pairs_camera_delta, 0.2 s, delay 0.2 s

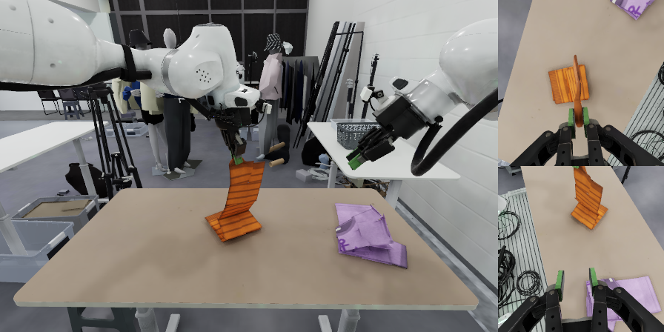R 262 -14 612, -62 64 46, 27 -37 89, 37. L -36 -23 722, 14 81 57, 44 47 -77, 12. Camera 563, -1 -92 -40

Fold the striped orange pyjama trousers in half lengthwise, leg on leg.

R: position x=+0 y=+0 z=+0 rotation rx=+0.0 ry=-0.1 rz=+0.0 grip=-1 | L: position x=-24 y=-101 z=+4 rotation rx=+9.7 ry=+5.5 rz=+8.6 grip=-12
